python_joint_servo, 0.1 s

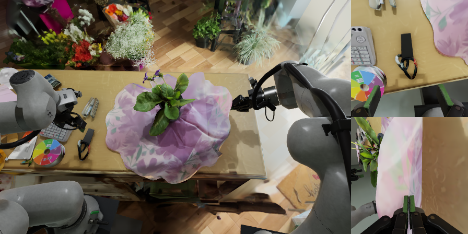R joints 18 31 -19 -111 71 102 -50, 558 -176 141, -13 85 -51, 8 -50 -86, 0. L joints 20 -28 -1 -166 -1 137 24, 313 489 172, -1 0 -100, -5 -100 0, 86. Camera 11 -18 976, 47 9 -88, 18 -98 0
right.servo_j([0.312, 0.540, -0.335, -1.945, 1.247, 1.776, -0.871])
right.gripper.move(0.000)
left.servo_j([0.342, -0.496, -0.021, -2.889, -0.013, 2.391, 0.421])
left.gripper.move(0.086)

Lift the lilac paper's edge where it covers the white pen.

right.servo_j([0.380, 0.513, -0.301, -1.981, 1.271, 1.891, -0.837])
left.gripper.move(0.085)
